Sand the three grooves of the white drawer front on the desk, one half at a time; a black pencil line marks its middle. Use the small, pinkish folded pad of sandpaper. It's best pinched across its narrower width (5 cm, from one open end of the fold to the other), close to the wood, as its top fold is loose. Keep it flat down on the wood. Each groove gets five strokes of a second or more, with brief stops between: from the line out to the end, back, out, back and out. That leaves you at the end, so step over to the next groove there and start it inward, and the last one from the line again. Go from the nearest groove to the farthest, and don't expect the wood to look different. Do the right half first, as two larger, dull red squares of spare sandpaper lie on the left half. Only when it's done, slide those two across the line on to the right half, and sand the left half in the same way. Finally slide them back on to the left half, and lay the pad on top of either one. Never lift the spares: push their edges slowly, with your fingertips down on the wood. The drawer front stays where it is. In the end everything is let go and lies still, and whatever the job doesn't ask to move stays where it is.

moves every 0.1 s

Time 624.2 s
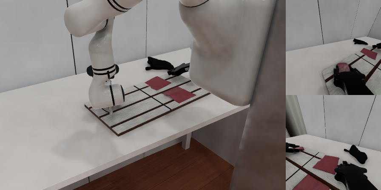C530 R529635530425548545549496587000e581542494 L467638479489553584599500513048e471541412

L481500486
L484500489
L485500489
L484499488e498500497
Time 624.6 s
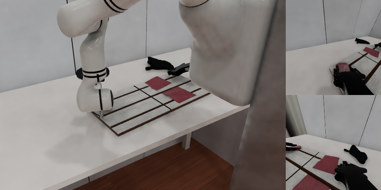C530 R529635530425548545549496587000e581542494 L461638474489553584599500513048e468541408

L488499491e500501498
L491499495
L493500495
L493500494
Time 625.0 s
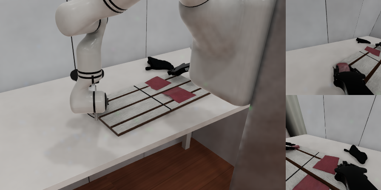C530 R529635530425548545549496587000e581542494 L457638472488553584599500514048e467541407

L494500495
L494500495
L494500495
L495500497
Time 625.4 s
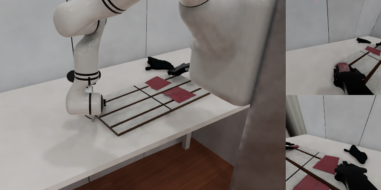C530 R529635530425548545549496587000e581542494 L455638470488553584599500514048e467541406

L498499499
hold
hold
hold
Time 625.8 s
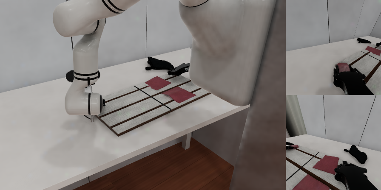C530 R529635530425548545549496587000e581542494 L455638470488553584599500514048e467541406

hold
R499504498
R498509497
R498511495
R497509495
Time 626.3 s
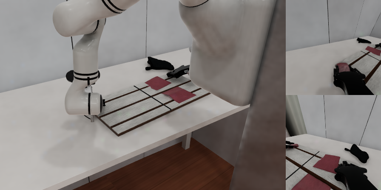C530 R528637530425548545549496587000e582544493 L455638470488553584599500514048e467541406

R495506495
R494504494
R492502492
R490501491
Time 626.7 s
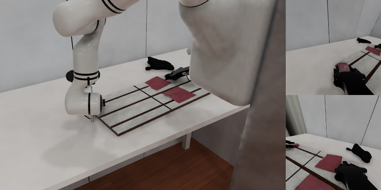C530 R526639527425548545549495587000e581546491 L455638470488553584599500514048e467541406

R488501489
R489501488
R489500488
R489500489
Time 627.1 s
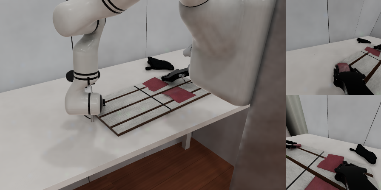C530 R522639523425548545549495587000e578545490 L455638470488553584599500514048e467541406

R488500490
R489500489e498499500
R489501488e499499501
R491501490
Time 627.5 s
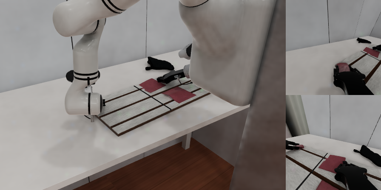C530 R517638520425548545549495587000e576545489 L455638470488553584599500514048e467541406

R496501495
R494501493
R494502493
R493502491499499499500
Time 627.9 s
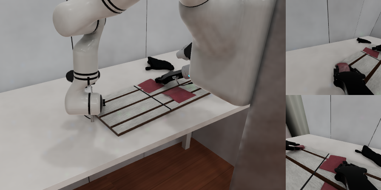C530 R515638518425548545549495587000e575545488 L455638470488553584599500514048e467541406

R496502494
R497502494e505501503
R496502494e506502503
R499502496
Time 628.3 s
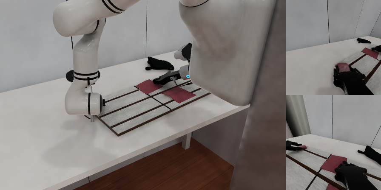C530 R512638516424548544548496587000e576545488 L455638470488553584599500514048e467541406

R499502497
R498502496
R498502496
R499502496
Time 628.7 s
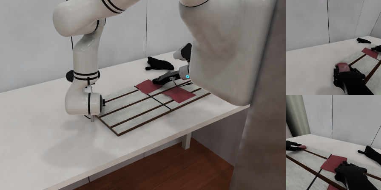C530 R512638516425548545549495587000e575545488 L455638470488553584599500514048e467541406

R499502497
R499502497
R500502497
R500502497
R500502498
R500502498
R500501498
R500501498
R500501498
R501501499
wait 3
R496501496
R491501492
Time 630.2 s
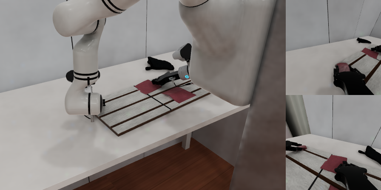C530 R511638515425548545549495587000e575545488 L455638470488553584599500514048e467541406

R488501489500499500500
R488501489
R488501489
R488502488e500502498
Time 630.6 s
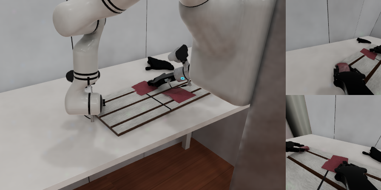C530 R506638511424548544548495587000e572546486 L455638470488553584599500514048e467541406

R488502489e501502499
R491502491
R491502491499499499500
R489502489
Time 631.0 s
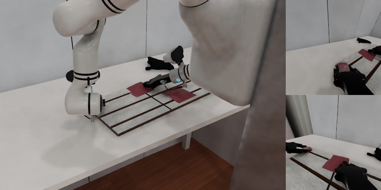C530 R501638508424548544548495588000e572546484 L455638470488553584599500514048e467541406

R489502489
R489502488
R489502488e501504496
R488502488e502505496
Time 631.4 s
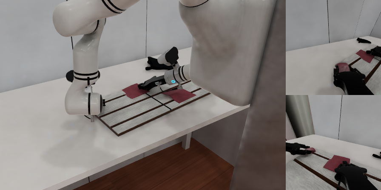C530 R496638504424549543547495588000e570547483 L455638470488553584599500514048e467541406

R491503491
R491503491
R490502490
R489503488
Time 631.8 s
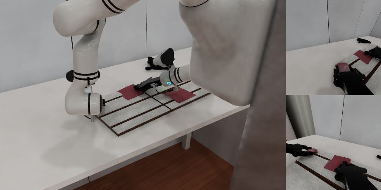C530 R492638500424548544547495588000e569548480 L455638470488553584599500514048e467541406

R489503488499499499500
R490503488e500503496
R490503488e502504496
R491503490
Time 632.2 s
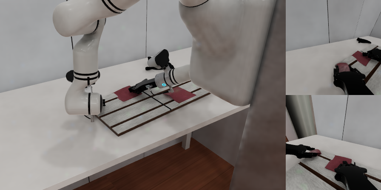C530 R487638497424549543547495588000e568549477 L455638470488553584599500514048e467541406

R493503491
R495503492
R498501495
R501499497
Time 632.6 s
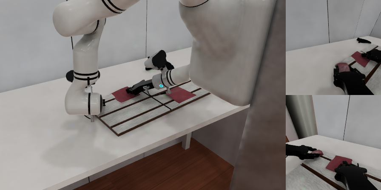C530 R484638494424549542546496589000e568549477 L455638470488553584599500514048e467541406

R512492505499498498500e509491523
R521484514500497498500e514483536
R529483525502493498500
R532486526503489497500
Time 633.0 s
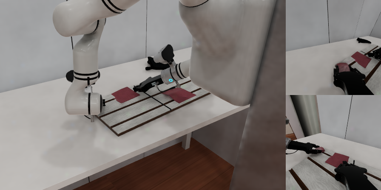C530 R494635493422554532535496593000e572543488 L455638470488553584599500514048e467541406

R532491522503487496500
R531492519503485496500
R531493516502484495500
R531493517503484495500
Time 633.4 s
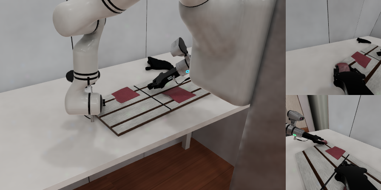C530 R507634495421560513512495599000e579533499 L455638470488553584599500514048e467541406

R530493516503484496500
R530494514502484496500
R530494514502483496500e504480509
R529494514503483496500e500483506
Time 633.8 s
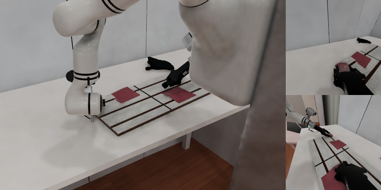C530 R522635498426567494487495599000e583525504 L455638470488553584599500514048e467541406

R524491511503482498500
R525492510502482498500
R528493509501482497500
R526493507501483497500
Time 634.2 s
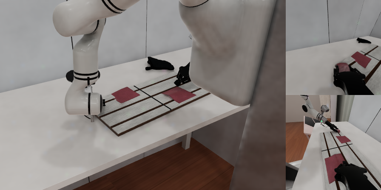C530 R536634500435572476462496592000e584522505 L455638470488553584599500514048e467541406

R513494505501490499500
R511494504500491499500
R515495503500489498500
R515496503500489498500
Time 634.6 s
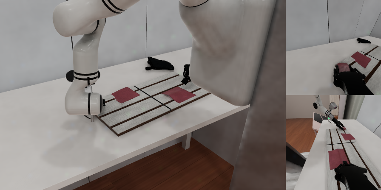C530 R543633501443576468449498586000e584522505 L455638470488553584599500514048e467541406

R508496500499494500500
R507498500499495500500
R508500500499495500500
R506500500500495500500
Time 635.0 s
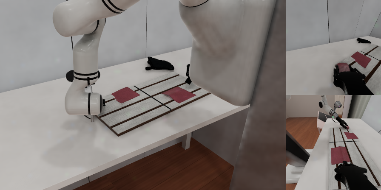C530 R547634502447577464442499581000e585524505 L455638470488553584599500514048e467541406

R505500499499496500500e498505498
R504498500499497500500
R501498498499497501500
R502498499499497500500
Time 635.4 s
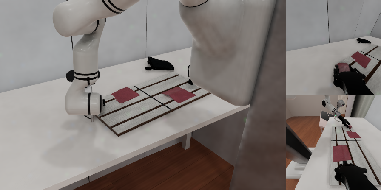C530 R549635502450577461438500579000e585526504 L455638470488553584599500514048e467541406

R504499500499497500500
R503498499
R501498499
R499497499
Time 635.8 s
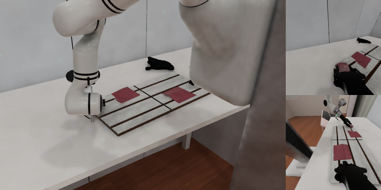C530 R550635502451577460437500577000e586527504 L455638470488553584599500514048e467541406

R499497499
R499497499
R499497499
R499498500
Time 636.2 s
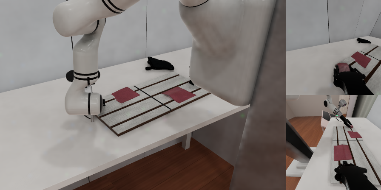C530 R550635502451577459436500577000e586528504 L455638470488553584599500514048e467541406

hold
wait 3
R498504501500501500538
R497509502500502500538
R496510497499501501528
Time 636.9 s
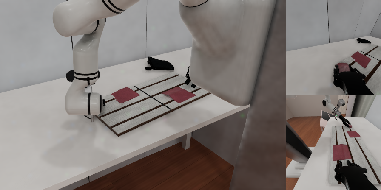C530 R549636503450577460438500578033e587529504 L455638470488553584599500514048e467541406

R496509494499500501509
R494505492
R493503492498500501500
R490502491498500502500
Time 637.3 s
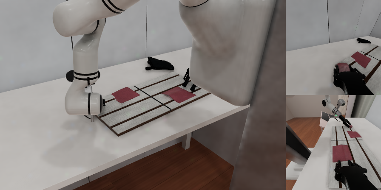C530 R547638501448575459438500578038e587532502 L455638470488553584599500514048e467541406

R489502489498500503500
R488501488498500502500
R488501489498499502500
R487501488498499502500
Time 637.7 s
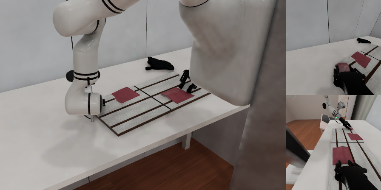C530 R543638497446573457438500578038e586534501 L455638470488553584599500514048e467541406

R487501487498500502500
R488501488498500502500
R488501489498500502500
R488501488498500502500
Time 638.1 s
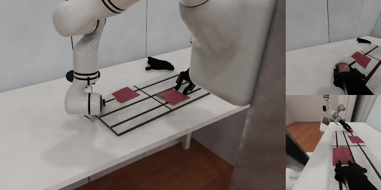C530 R538638493444570456438500578038e585535500 L455638470488553584599500514048e467541406

R488501488498500502500
R489501489
R490501490499499501500
R492501492e495505495
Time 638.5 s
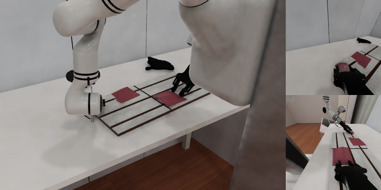C530 R534638490443568455438500578038e584536499 L455638470488553584599500514048e467541406

R495502494
R495501494499500501500
R495501493
R495502493
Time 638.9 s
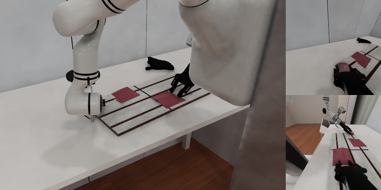C530 R533638489442567454438499578038e583537499 L455638470488553584599500514048e467541406

R495502494499500500500
R494502494
R496502495
R498502496
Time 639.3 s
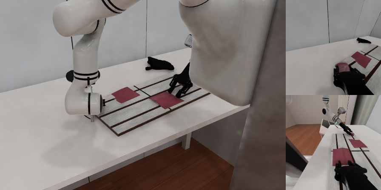C530 R531638488441567454438500578038e582537498 L455638470488553584599500514048e467541406

R500502497
R500502497
R500502498
R500502498
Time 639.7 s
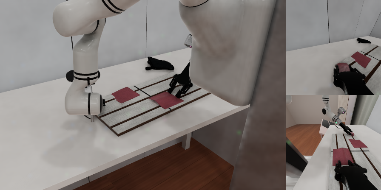C530 R531638488441567454438500578038e582537498 L455638470488553584599500514048e467541406

R500501498
R500501498
R500502498
R500502498
R500501498
R501501498
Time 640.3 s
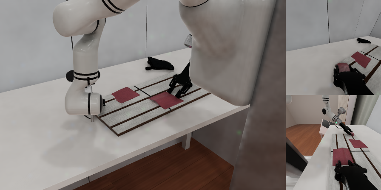C530 R531638488441567454438500578038e582537498 L455638470488553584599500514048e467541406

R501501499e502504498
Re502504498
hold
hold
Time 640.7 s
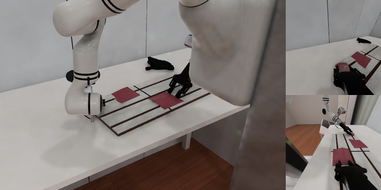C530 R531638487441566454438500578038e581537498 L455638470488553584599500514048e467541406

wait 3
R496501496499500501500
R492501492
R490501490498500501500
R489501489
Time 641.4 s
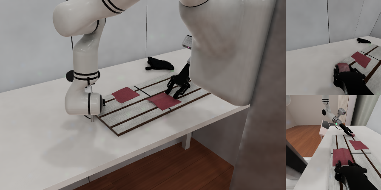C530 R528638485441565453438500578038e581538497 L455638470488553584599500514048e467541406

R489501489499500502500
R489502489
R490502490499500501500
R489502490
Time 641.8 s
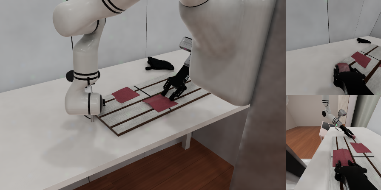C530 R523638482439563452438500578038e579539496 L455638470488553584599500514048e467541406

R489502490499500501500
R489502490
R490502490
R490502489499500500500
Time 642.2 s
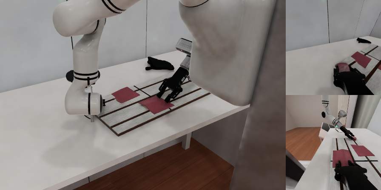C530 R519638478438562451438500578038e576539494 L455638470488553584599500514048e467541406

R490502490
R489502490
R489502490500499501500
R490502489
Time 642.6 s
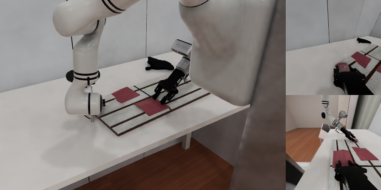C530 R514637475438561450437500578038e574540492 L455638470488553584599500514048e467541406

R490503489
R490503490499500500500
R490503490
R491503490
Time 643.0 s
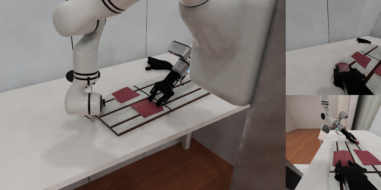C530 R510637471437559450437500578038e573540491 L455638470488553584599500514048e467541406

R491503489
R491503489500500500500
R493503491
R494503492
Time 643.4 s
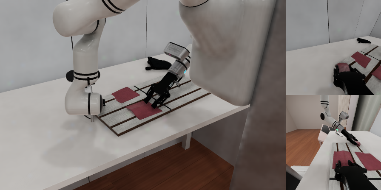C530 R506637468437559450438500578038e571540489 L455638470488553584599500514048e467541406

R498501496
R502499499
R511489506
R517480513
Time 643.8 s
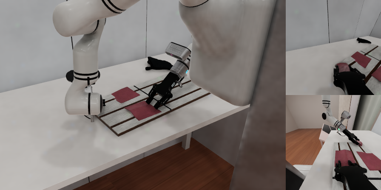C530 R508637467438560449437501577038e569538490 L455638470488553584599500514048e467541406

R506481515
R497490510
R497496503
R497496502
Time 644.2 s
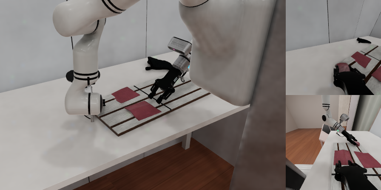C530 R511633470438560450437500578038e569533493 L455638470488553584599500514048e467541406

R497496502
R497496502
R498498502
R499499501
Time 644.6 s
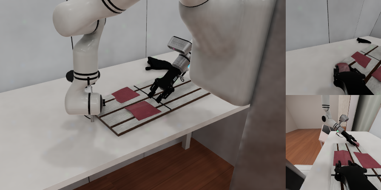C530 R510632470437560450437500578038e569533493 L455638470488553584599500514048e467541406

hold
hold
hold
R506497505499500500526 L500492500
R511494509499500500526 L501484501
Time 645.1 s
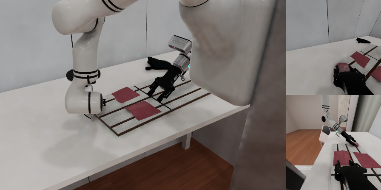C530 R511631471437559449437500578054e570533494 L456636469489554584599500513048e466539407

R519493515500500500516 L506479508
R523491517 L513479514
R525491519 L521487519
R524490519 L523494521
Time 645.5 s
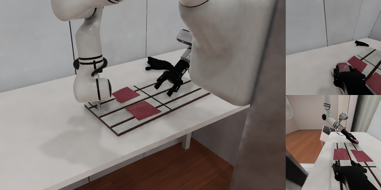C530 R520627478437559449437500578063e574530498 L461629475488553584599501514048e466534413

R524490519 L528499521
R524490519 L529501520
R525490518 L529502520
R525490518 L529502519e521502520
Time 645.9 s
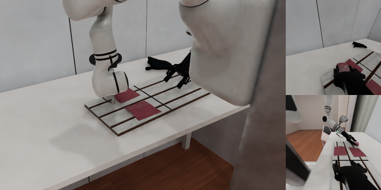C530 R529623485437559449437500578063e579528502 L471629483488553584599501514048e471534418

R515494512 L528502518e521502519
R505498505e499500499 L525501517
Re496501498 L520502513
R497500497 L510502507
